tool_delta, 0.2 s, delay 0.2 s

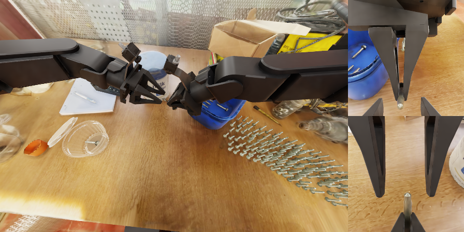R -6 263 207, -70 69 17, 24 1 97, 5. L -40 241 214, 90 38 -21, -23 -1 -97, 33. Base. Camera 410, 1 85 52, 100 -1 0

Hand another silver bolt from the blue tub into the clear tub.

R500500500500500500495 L497502511500500499501 B500500500
